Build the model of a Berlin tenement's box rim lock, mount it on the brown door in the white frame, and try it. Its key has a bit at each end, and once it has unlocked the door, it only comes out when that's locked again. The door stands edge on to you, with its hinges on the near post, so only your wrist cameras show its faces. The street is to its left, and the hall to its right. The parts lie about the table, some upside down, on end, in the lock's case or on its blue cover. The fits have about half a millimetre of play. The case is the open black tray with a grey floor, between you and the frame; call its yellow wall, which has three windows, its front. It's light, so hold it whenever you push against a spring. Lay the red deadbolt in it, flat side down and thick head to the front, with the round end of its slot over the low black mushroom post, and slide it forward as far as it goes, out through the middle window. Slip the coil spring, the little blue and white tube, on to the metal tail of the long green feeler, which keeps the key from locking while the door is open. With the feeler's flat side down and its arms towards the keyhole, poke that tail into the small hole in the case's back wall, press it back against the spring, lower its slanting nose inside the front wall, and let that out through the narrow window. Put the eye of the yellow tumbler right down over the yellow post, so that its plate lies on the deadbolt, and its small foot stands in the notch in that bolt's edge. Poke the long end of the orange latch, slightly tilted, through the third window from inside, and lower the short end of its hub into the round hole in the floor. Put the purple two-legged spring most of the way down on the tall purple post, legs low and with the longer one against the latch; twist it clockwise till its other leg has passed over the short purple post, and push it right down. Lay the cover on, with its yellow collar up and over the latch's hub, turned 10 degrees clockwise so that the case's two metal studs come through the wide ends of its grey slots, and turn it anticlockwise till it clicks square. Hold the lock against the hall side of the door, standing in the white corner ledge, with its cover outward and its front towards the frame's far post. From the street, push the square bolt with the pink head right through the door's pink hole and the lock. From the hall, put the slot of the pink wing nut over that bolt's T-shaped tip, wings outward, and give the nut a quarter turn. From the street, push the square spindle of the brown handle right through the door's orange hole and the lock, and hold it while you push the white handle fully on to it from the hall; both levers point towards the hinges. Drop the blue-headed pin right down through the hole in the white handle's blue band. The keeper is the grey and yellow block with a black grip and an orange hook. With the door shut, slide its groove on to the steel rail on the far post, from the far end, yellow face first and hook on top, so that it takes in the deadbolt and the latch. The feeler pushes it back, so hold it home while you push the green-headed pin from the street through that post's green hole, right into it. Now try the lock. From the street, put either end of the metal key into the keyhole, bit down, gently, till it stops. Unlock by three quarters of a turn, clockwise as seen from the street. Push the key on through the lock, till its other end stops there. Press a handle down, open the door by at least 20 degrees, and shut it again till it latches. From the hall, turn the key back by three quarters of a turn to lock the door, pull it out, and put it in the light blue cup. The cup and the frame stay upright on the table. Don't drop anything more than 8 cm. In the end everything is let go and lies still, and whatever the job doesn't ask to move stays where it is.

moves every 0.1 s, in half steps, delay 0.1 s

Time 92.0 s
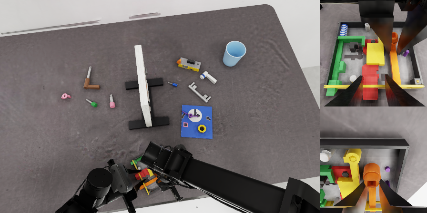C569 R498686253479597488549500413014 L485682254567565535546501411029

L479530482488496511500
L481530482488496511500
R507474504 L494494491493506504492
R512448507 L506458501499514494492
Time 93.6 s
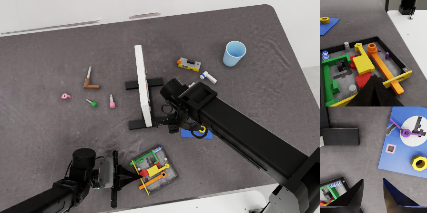C569 R517669294495600502598504519025 L484680253594534505505499400000

R547520573502444491500 L502496500
R542522560501452494500
R520530532498470499500
R505538513498486500500
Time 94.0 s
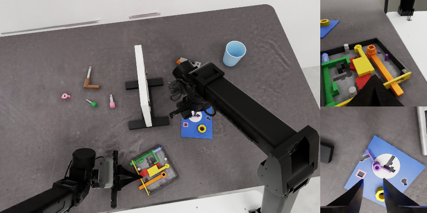C569 R525673307500600502589499546025 L484680253594533504504500400000

R493526504499494504500
R490512502
R492502502
R494500501
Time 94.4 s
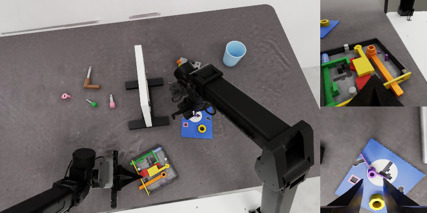C569 R527678308501600502586498551025 L484680253594533504504500400000

R494500501
R492500502
R494500501
R494500499
R496500501
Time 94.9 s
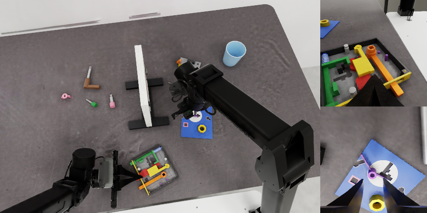C569 R527678309500600502586499552025 L484680253594533504504500400000

hold
hold
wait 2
R501520498500500498500 L500508500501496498500
R503538495499502496500 L500514500501494498500
